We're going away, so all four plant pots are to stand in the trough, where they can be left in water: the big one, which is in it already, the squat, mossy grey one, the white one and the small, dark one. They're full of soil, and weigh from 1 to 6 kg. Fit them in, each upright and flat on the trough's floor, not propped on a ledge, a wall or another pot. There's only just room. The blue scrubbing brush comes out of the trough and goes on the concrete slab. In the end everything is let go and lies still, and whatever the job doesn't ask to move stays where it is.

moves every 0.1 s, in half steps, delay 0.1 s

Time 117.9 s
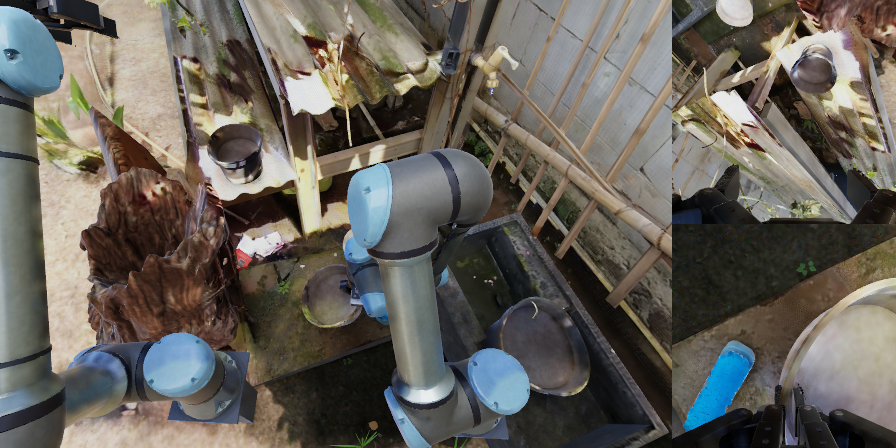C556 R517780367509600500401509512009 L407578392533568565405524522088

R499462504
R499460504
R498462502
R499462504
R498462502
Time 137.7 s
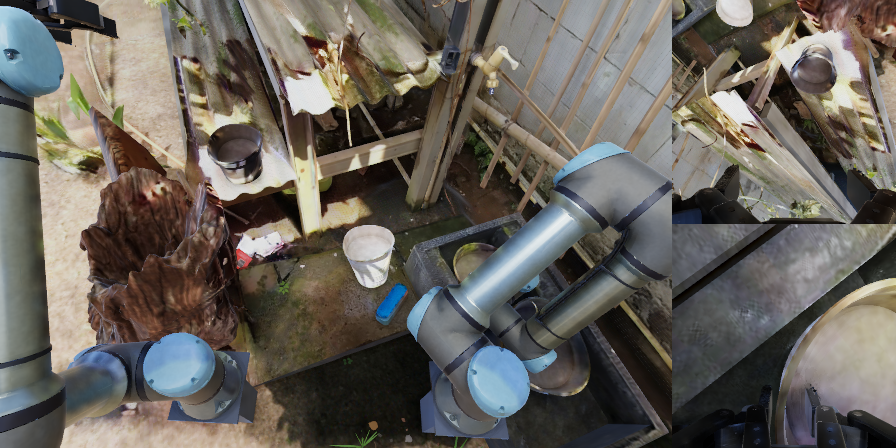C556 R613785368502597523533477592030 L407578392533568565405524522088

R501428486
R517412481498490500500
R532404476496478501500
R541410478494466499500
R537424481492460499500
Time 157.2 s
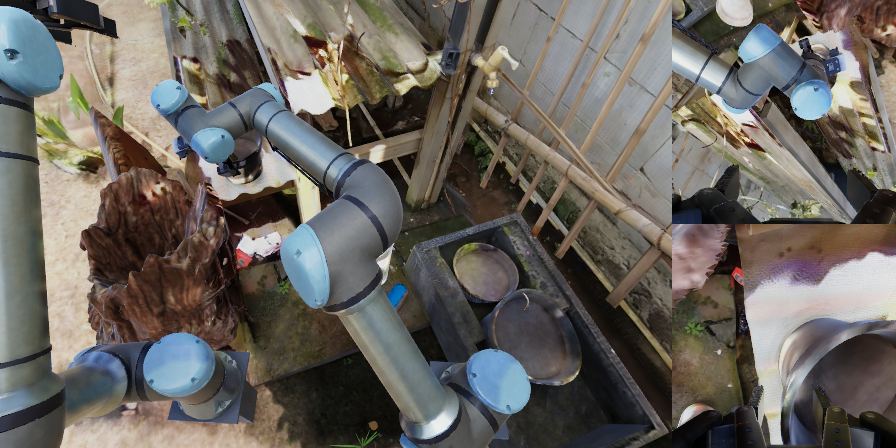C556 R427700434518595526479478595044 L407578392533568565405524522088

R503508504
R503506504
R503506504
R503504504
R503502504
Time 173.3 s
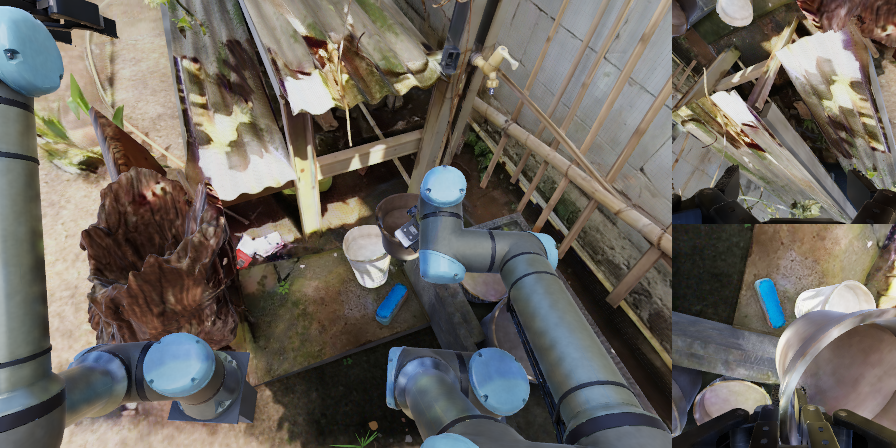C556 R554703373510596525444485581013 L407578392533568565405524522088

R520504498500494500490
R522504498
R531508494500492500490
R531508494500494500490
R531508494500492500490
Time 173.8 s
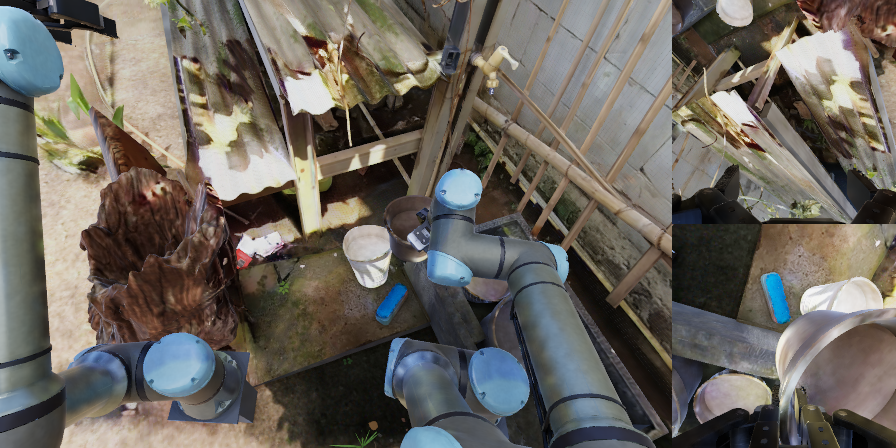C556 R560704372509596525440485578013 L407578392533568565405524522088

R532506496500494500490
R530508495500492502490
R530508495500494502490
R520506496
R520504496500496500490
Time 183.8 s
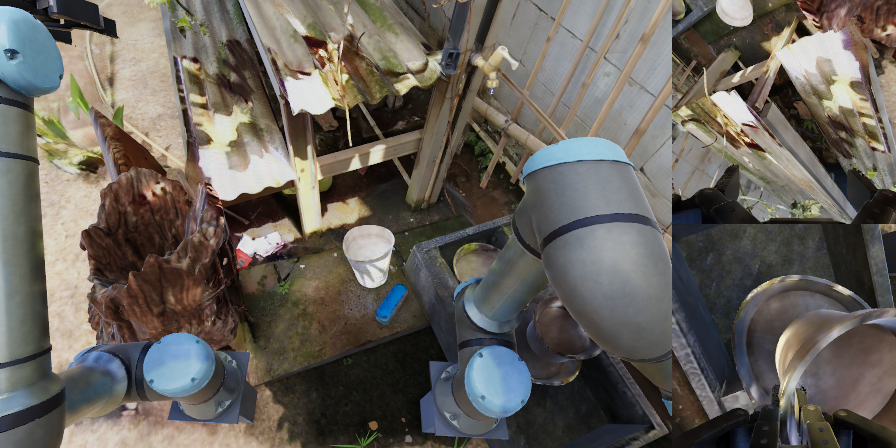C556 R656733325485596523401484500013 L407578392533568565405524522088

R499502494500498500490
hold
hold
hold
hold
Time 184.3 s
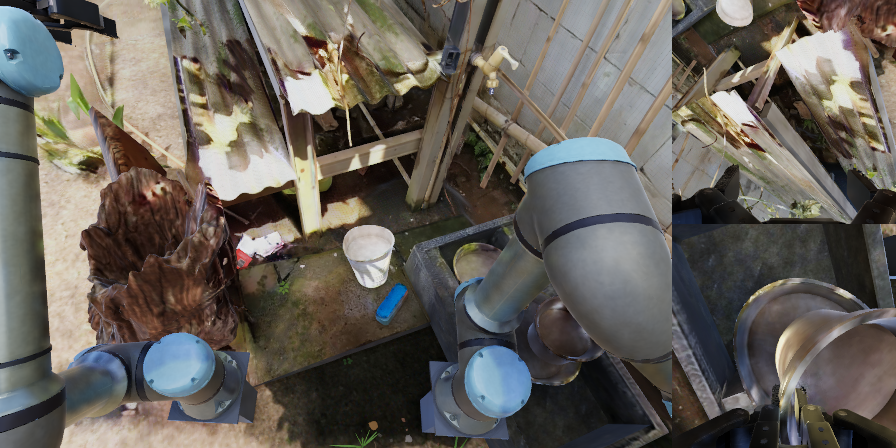C556 R656733324485596522401484499013 L407578392533568565405524522088

hold
R501502496
R503502491500498500490
R503504485
R505506481500496500490
R506508475500494500490
R505508471500492500490
R506506468500492500490
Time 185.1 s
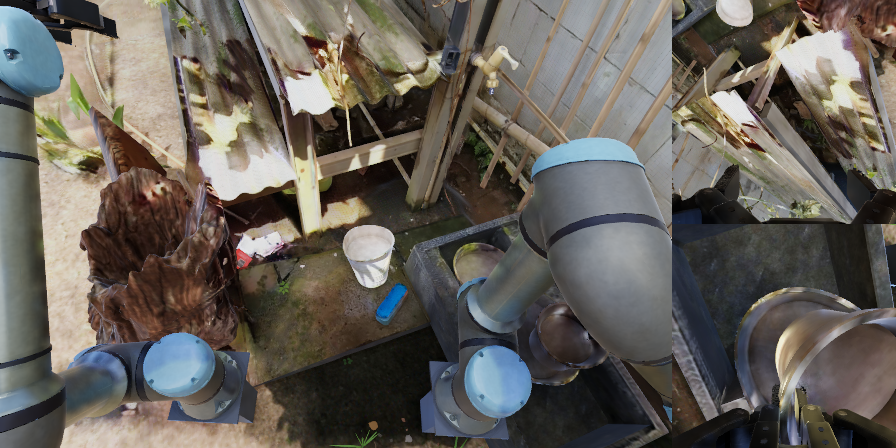C556 R657734320484596522401485496013 L407578392533568565405524522088

R506506468500494500490
R506508468500494500490
R504508467500494500490
R504508467500494500490
R504506475498494500490
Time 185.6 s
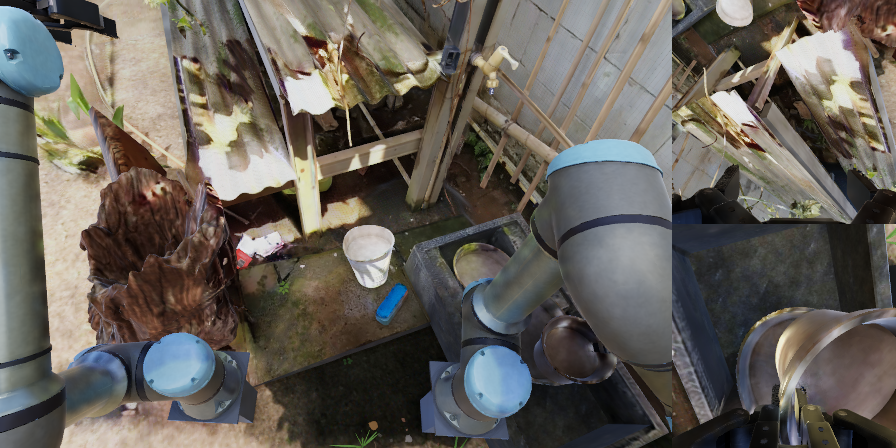C556 R658735312483596521402485491013 L407578392533568565405524522088

R504506475
R506506475500494502490
R506508466
R506508468500494500490
R504508467500494500490
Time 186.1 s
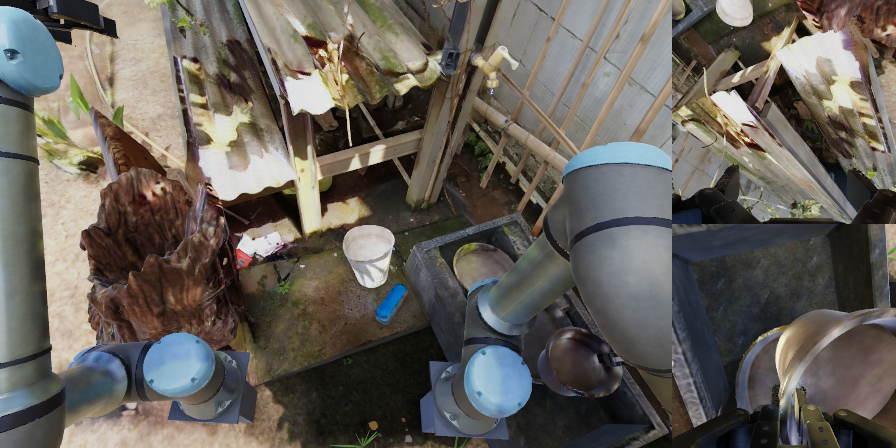C556 R659737306482596521402484487013 L407578392533568565405524522088

R504508469500494500490
R504508467500494500490
R504508467500494500490
R504506477
R504506479
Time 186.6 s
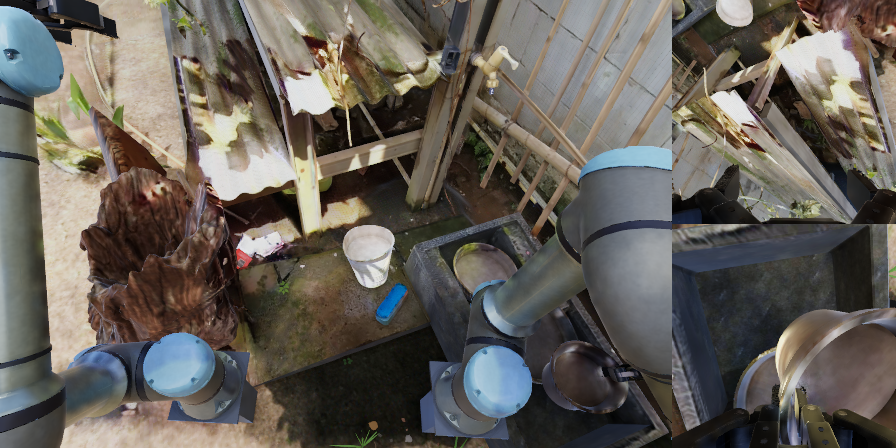C556 R660738299481596520403485482013 L407578392533568565405524522088

R504506477498496500490
R504508467
R504508467500494500490
R504508467
R506508466500494500490
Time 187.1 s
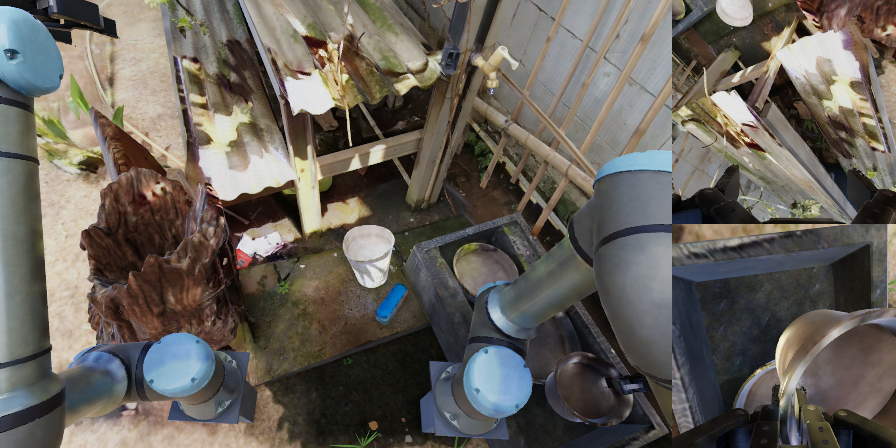C556 R661740293481596519403485480013 L407578392533568565405524522088

R504508467
R506506466498494500490
R504504477
R503510481
R501518482500498500490
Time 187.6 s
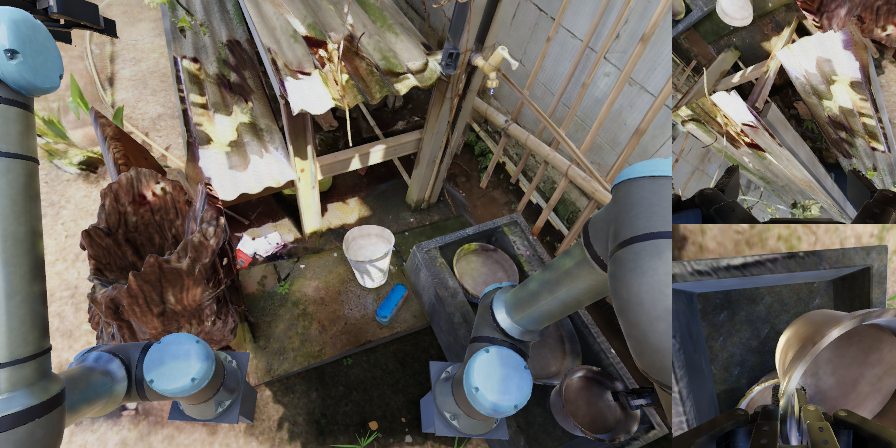C556 R661741287480596518404484477013 L407578392533568565405524522088

R502524475
R502526475500496500490
R500524476
R502524475
R500524476500498500490
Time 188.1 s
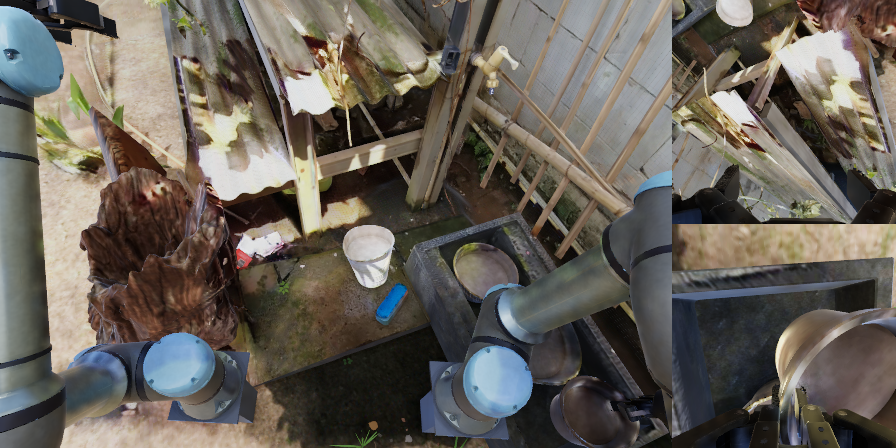C556 R662746282480596518404485475013 L407578392533568565405524522088

R500522480
R499526486
R497530496
R496534501
R496534501
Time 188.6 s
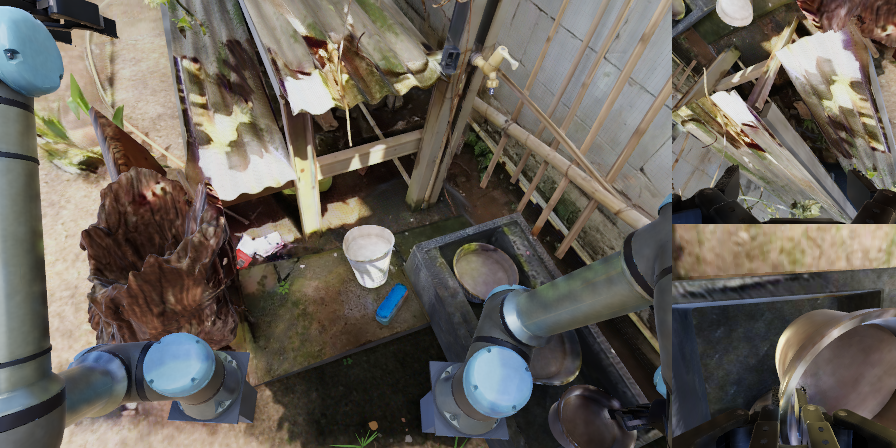C556 R662752279480596518405485474013 L407578392533568565405524522088

R496534501
R496536499
R496534499
R496534499
R496534503
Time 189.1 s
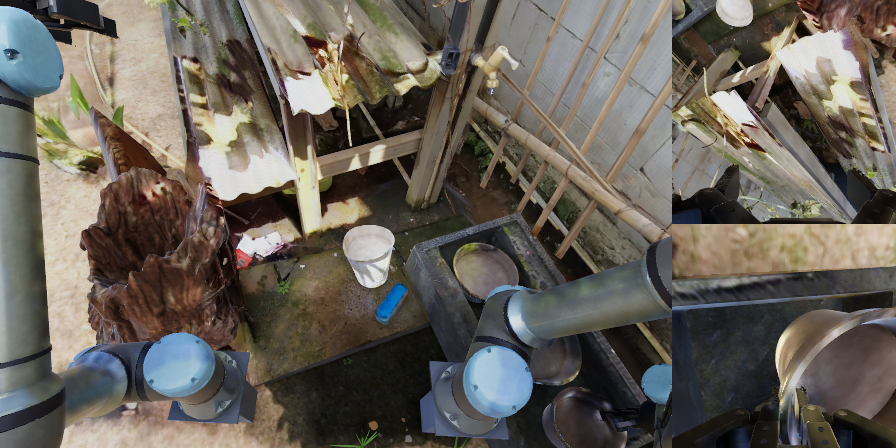C556 R661760279480596518405485474013 L407578392533568565405524522088

R494534503
R494534503
R495534505
R497534505
R497534505
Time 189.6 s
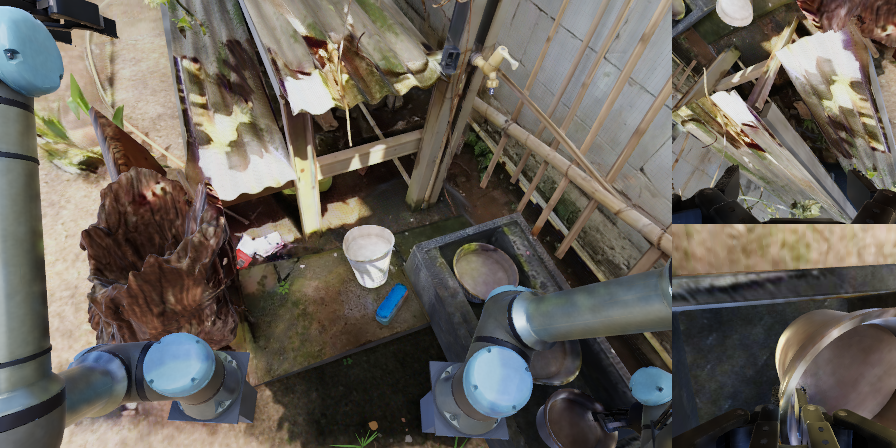C556 R661767280480596518405485474013 L407578392533568565405524522088

R495534505
R495534505
R495524505
R497522505
R497524505
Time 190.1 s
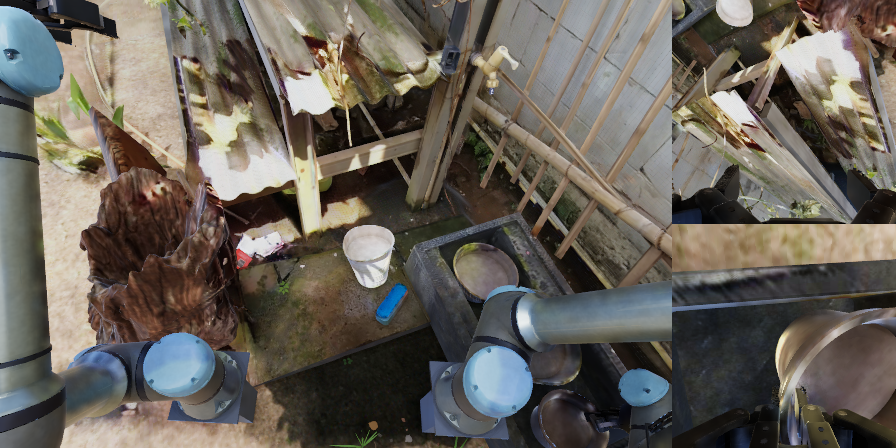C556 R660773280480596517405485474013 L407578392533568565405524522088

R495532505
R495532505
R495532507
R497532507
R497532507
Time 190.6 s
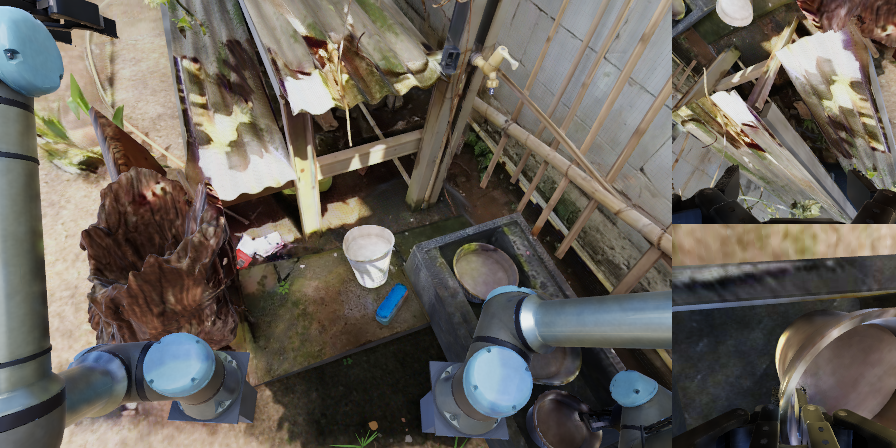C556 R659780281480596517405485474013 L407578392533568565405524522088

R495532505
R497532505
R497532505
R496522503
R496520503
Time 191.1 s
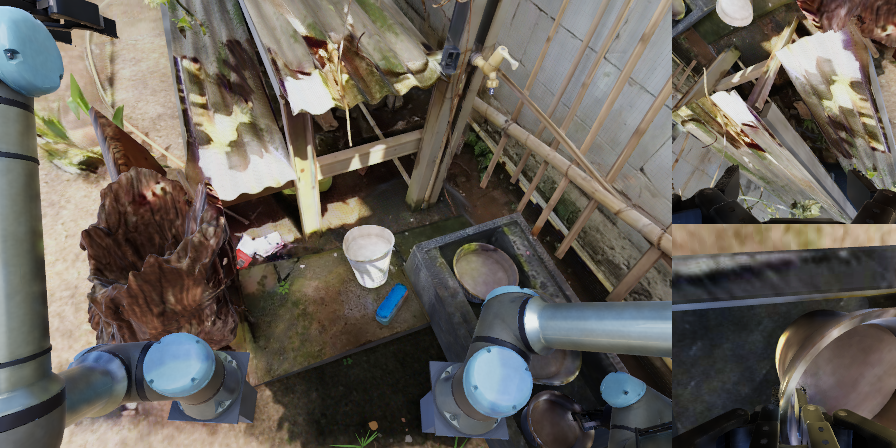C556 R659786282480596518405485474013 L407578392533568565405524522088

R496518503502500502490
R495522505
R496518503
R494518503
R494516503
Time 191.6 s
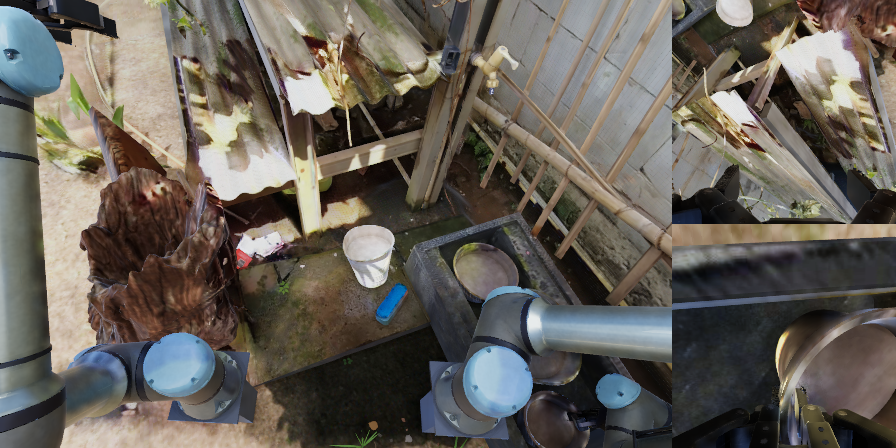C556 R658790282479596518405484474013 L407578392533568565405524522088

R494516503502500502490
R494514503
R494514501
R496512501
R496512501
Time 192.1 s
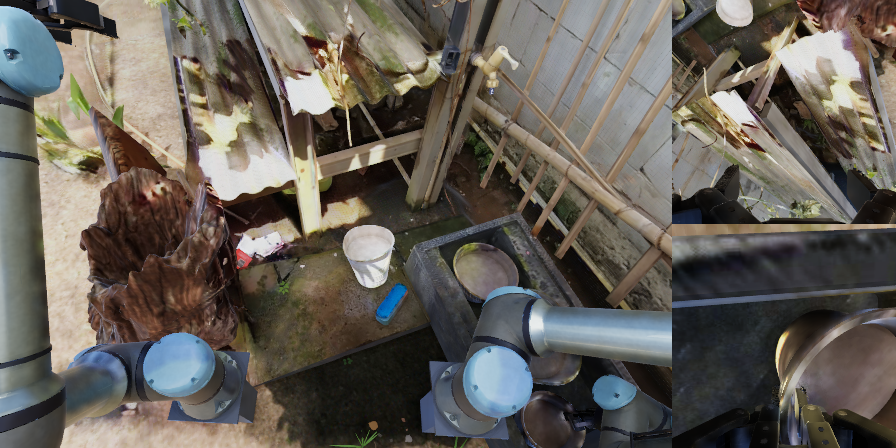C556 R657793283479596519405484474013 L407578392533568565405524522088

R496510503
R496510503502500502490
R496506503
R496506503
R496506501
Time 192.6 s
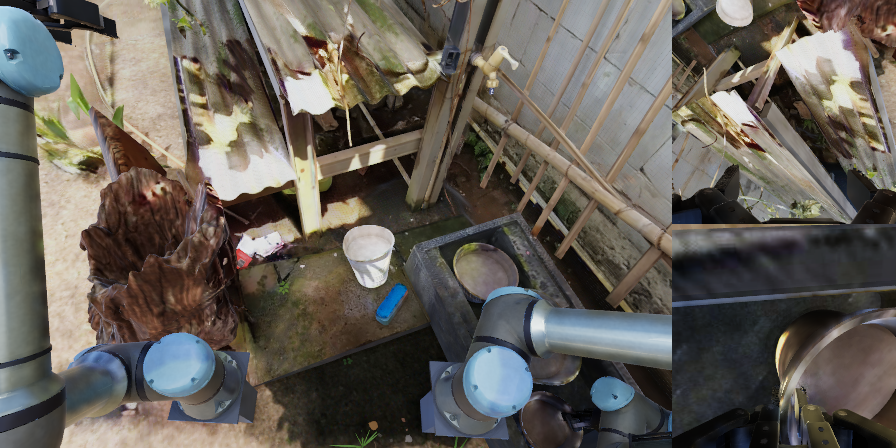C556 R657795283478595520405484474013 L407578392533568565405524522088

R496508501
R496508501
R496506503
R498506502
R496506503
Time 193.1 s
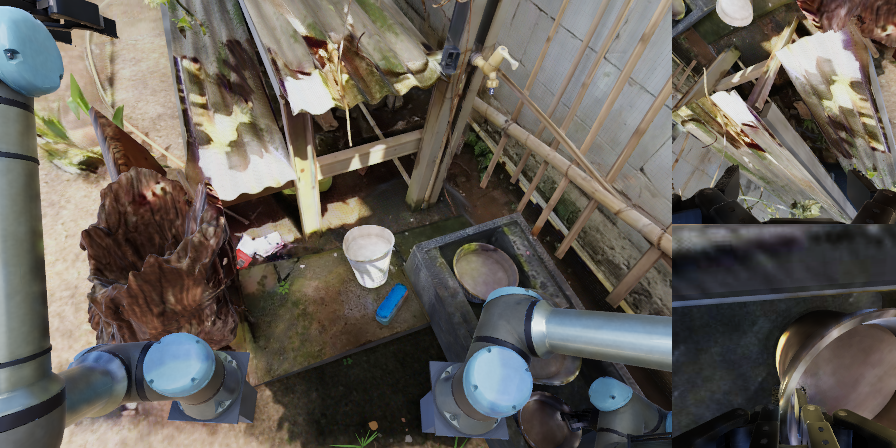C556 R656796283478595520405484474013 L407578392533568565405524522088

R496508503
R496508503
R496508503502500502490
R496508503
R496506503
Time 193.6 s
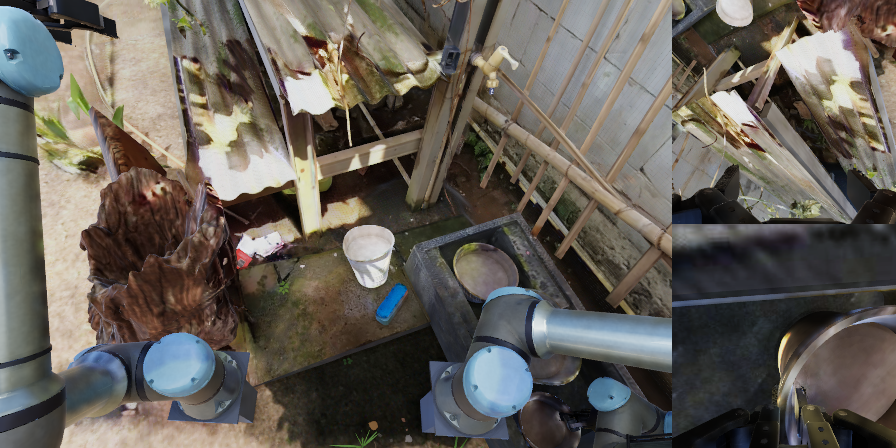C556 R656797283478595521405484474013 L407578392533568565405524522088

R496504503
hold
hold
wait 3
R498500500500500500518
R498500500500500500518
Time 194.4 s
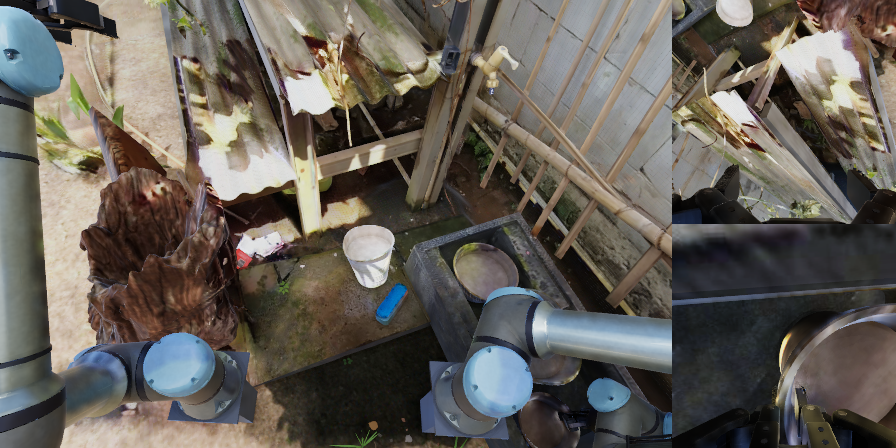C556 R656798283478595521405484474013 L407578392533568565405524522088

R500500500500500500518
R500500498500500500508
hold
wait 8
R504486497
R507472495
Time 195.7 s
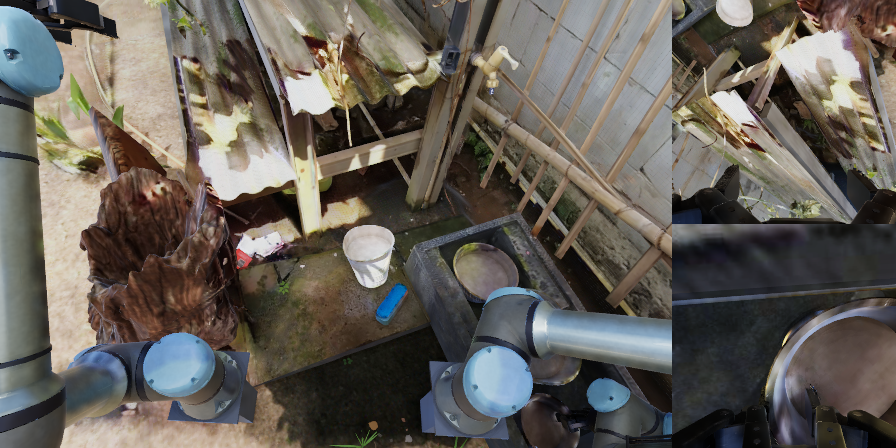C556 R656797283478595521405484474030 L407578392533568565405524522088

R512448490
R516438485
R521414482
R525400479
R528384487
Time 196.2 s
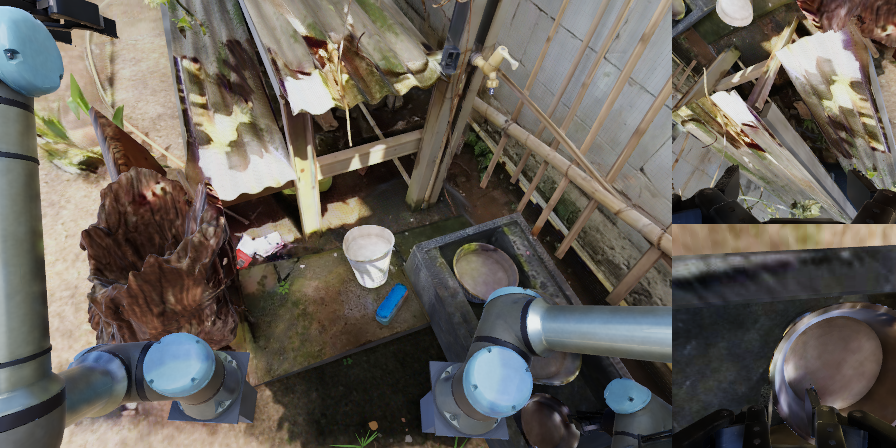C556 R659782280478595522405483474030 L407578392533568565405524522088

R528380495
R526380518
R525382534
R520392555
R520396565
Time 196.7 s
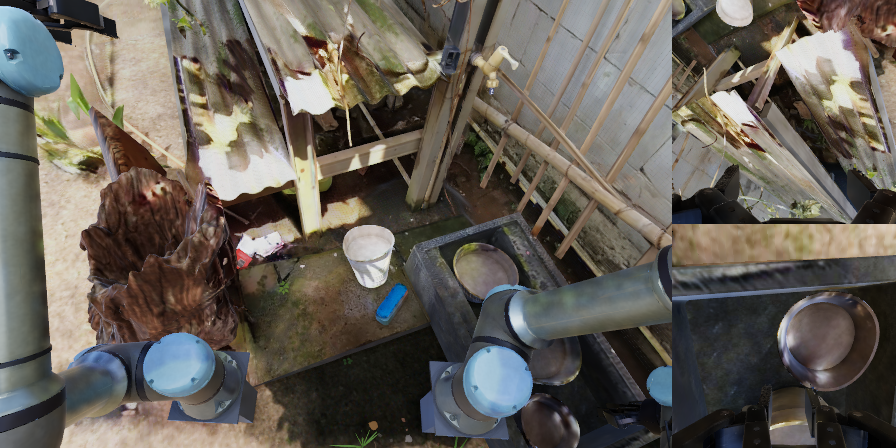C556 R664756284478595521405483474030 L407578392533568565405524522088

R513436547
R508470521
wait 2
R501500504
R502500510498500502500
R502500520
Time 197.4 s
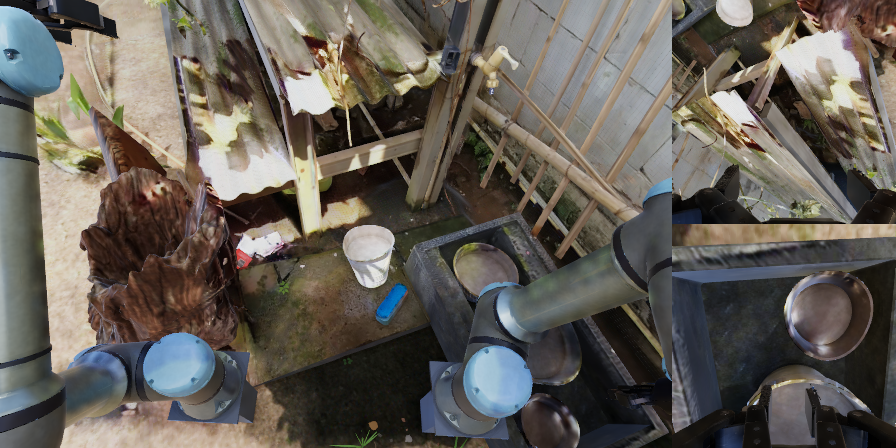C556 R666748291478595521405484474030 L407578392533568565405524522088

R503502530496502503500
R503502540494506503500
R503504552492508503500
R503502560492508503500
R501504571491506504500
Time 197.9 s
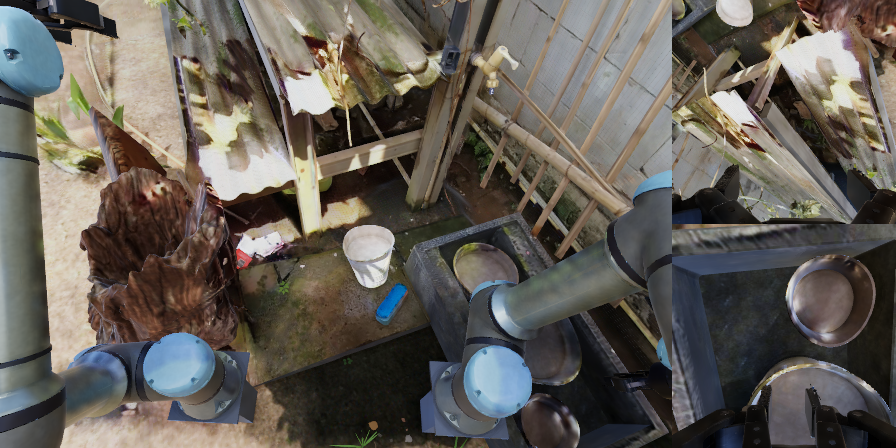C556 R667748300476595518404480479030 L407578392533568565405524522088

R498504580491508504500
R496506588489510504500
R491506595489512504500
R486506604487512504500
R477506608486512503500
